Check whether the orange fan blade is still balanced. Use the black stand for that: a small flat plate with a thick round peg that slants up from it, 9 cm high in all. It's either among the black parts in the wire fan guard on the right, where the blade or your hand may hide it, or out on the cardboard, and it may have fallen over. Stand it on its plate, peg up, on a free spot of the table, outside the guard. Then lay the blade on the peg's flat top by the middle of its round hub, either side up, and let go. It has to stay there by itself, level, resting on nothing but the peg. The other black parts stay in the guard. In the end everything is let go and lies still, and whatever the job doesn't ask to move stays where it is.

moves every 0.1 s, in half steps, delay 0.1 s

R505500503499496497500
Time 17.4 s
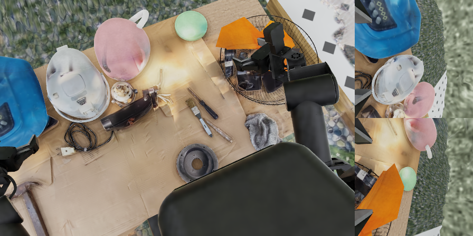C578 R555695352449559562578500563107e593659235 L378692279496558581600502503107e439651173

R509502504498492495500
R520502509495484491495
R525502512494478488495e577476548
R538500518494474484492e589466560
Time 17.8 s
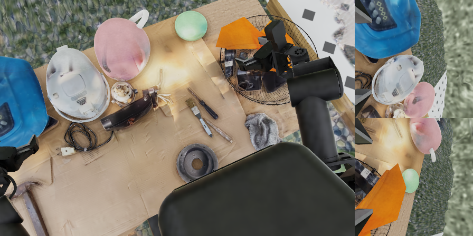C578 R558696353445563555570499571103e600657240 L378692279496558581600502503107e439651173

R547506518492468479494
R545504521494466480492
R544502523493466481494
R545504521492466480494
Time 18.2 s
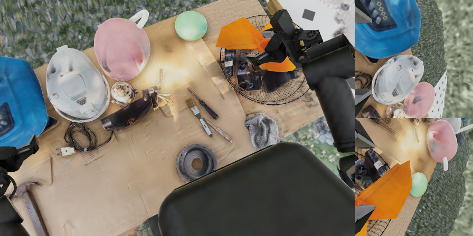C578 R567697356444574537550495586094e614649253 L378692279496558581600502503107e439651173

R546502524492468479500
R544502523492468479500
R544500523493466481500
R528500516496480489500
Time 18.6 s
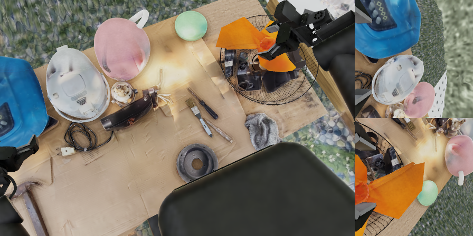C578 R575698359447583518526495596091e620640265 L378692279496558581600502503107e439651173

R526500515496486489500
R524502509494480488500
R529498518497480488500
R516498512499490493500
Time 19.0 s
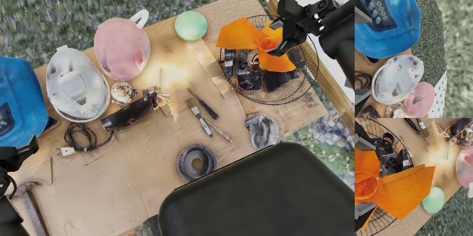C578 R581699361452587509513497599091e620635272 L378692279496558581600502503107e439651173

R514498509498492495500
R514500507496488494500
R515500510498490495500
R513498510498490495500
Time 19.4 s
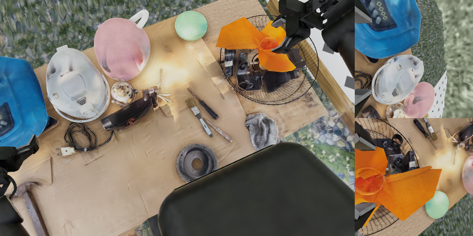C578 R583699363455589505507498600091e619632277 L378692279496558581600502503107e439651173

R510500507498492495500
R509498509500494496500
R511500505498492495500
R509498504499496497500
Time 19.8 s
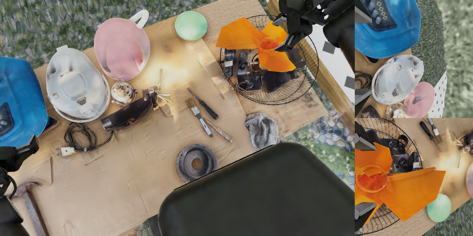C578 R586699363458591500500500600091e618631279 L378692279496558581600502503107e439651173

R503496504
hold
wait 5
R501514503
R501526503499498497500
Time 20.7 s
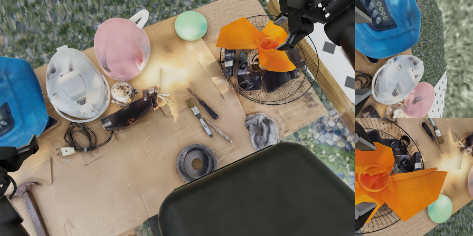C578 R586700364458591501500499600091e617631281 L378692279496558581600502503107e439651173

R499540502
R496540505
R496538503
R496520503
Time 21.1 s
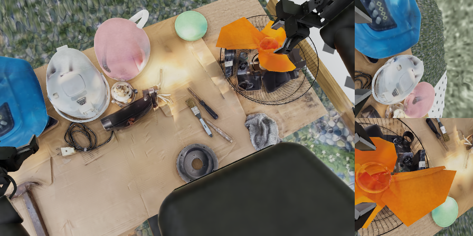C578 R587708364459591500500500600091e613631283 L378692279496558581600502503107e439651173

R497516501
R499516502
R498518499
R497516501
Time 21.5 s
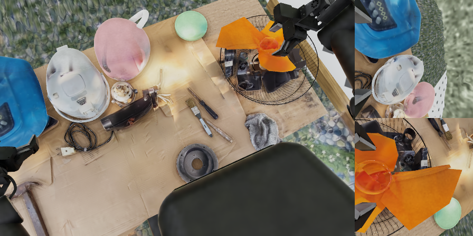C578 R587711364459591500500500600091e611632284 L378692279496558581600502503107e439651173

R497514501
R497512501
R497512501
R497512501
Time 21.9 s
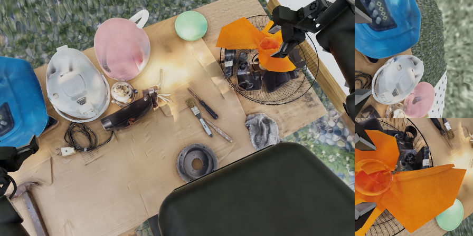C578 R587714364459591500500500600091e609632285 L378692279496558581600502503107e439651173

R496506500
R495500502
R497500501500500500460
R497500501500500500460
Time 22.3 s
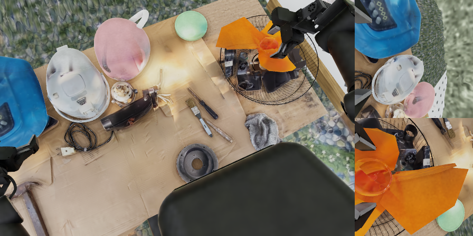C578 R587714364459591500500500600081e608632286 L378692279496558581600502503107e439651173

R498500499500500500460
R498500499500500500460
R498500499500498500460
R500500500500500500460
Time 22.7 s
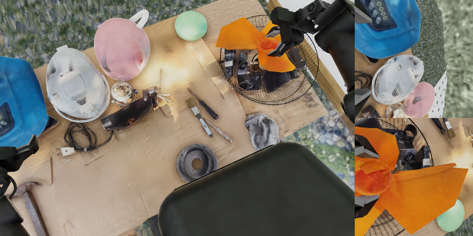C578 R586714364459591500499500600067e608632286 L378692279496558581600502503107e439651173

hold
hold
hold
hold
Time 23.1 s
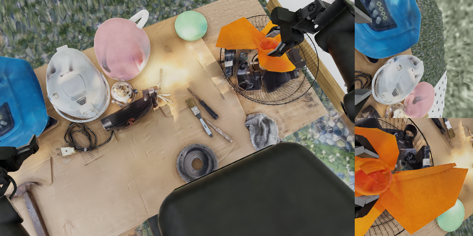C578 R586714364459591500500500600067e609632285 L378692279496558581600502503107e439651173

R498490499
R498478499
R489468486500498500490
R479468474
R463478456502494501490
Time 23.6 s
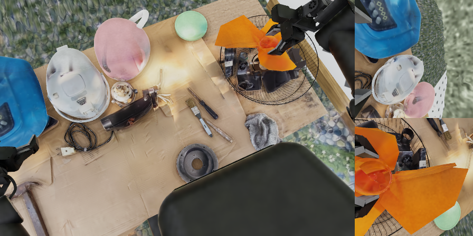C578 R583709362459591500499500600067e613633281 L378692279496558581600502503107e439651173

R457488446502494501490
R463496452500494500490
R462502453501494498490
R457504451
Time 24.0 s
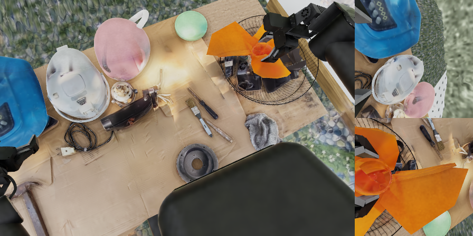C578 R575707353459591499495499600067e619636273 L378692279496558581600502503107e439651173

R451506444500494500490
R468506460
R469506463500496500490
R459504456503496499490
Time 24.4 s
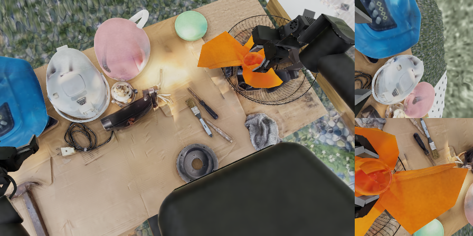C578 R568708344460592499493498600067e621638267 L378692279496558581600502503107e439651173

R447506444502494501490
R466506460
R468508460500496500490
R459506456501496498490
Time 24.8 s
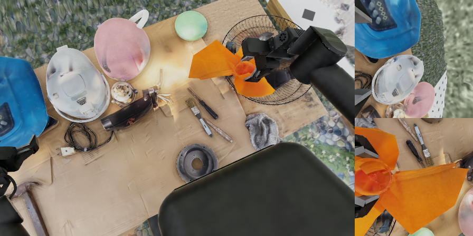C578 R560709336460592499490497599067e621641263 L378692279496558581600502503107e439651173

R446508441500492500490
R463506460
R465506461
R459506456500496500490
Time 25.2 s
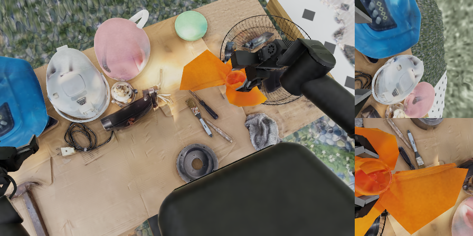C578 R552710328460592499487496599067e620643259 L378692279496558581600502503107e439651173

R446506441500492500490
R465506461
R463504460500496500490
R458506453502496501490
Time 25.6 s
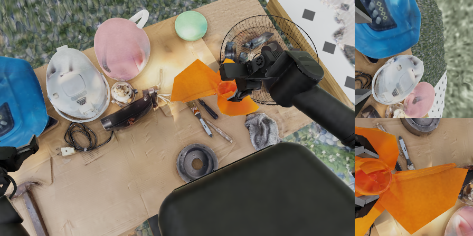C578 R544711319461592498484496599067e618645257 L378692279496558581600502503107e439651173

R444506440499492502490
R466506460
R465504461500496500490
R457504455503496499490
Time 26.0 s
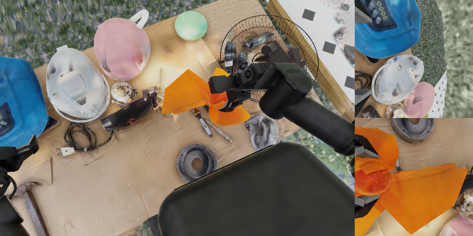C578 R536712311461592497481495598067e616648254 L378692279496558581600502503107e439651173

R444506440499494502490
R463504460
R465504461500496500490
R457504455503494499490
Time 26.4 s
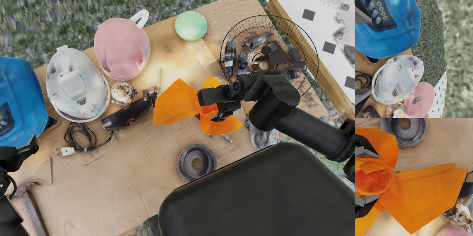C578 R528713302462592497478495597067e613650252 L378692279496558581600502503107e439651173

R443504442502492501490
R462502464
R463502462499496502490
R456502457502496501490
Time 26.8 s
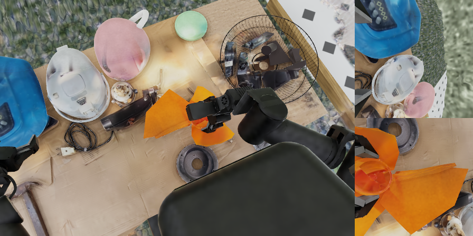C578 R520714293462592496475494597067e609653250 L378692279496558581600502503107e439651173

R443502444502494501490
R462500464
R462500464499494502490
R455504459
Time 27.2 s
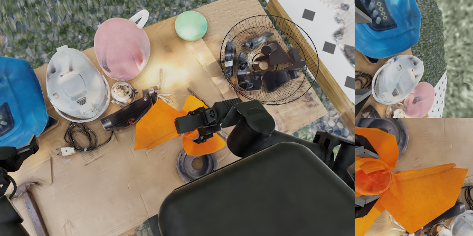C578 R512715285462592496472493596067e603655248 L378692279496558581600502503107e439651173

R445506443500494500490
R464502463
R464502463502494501490
R458504458
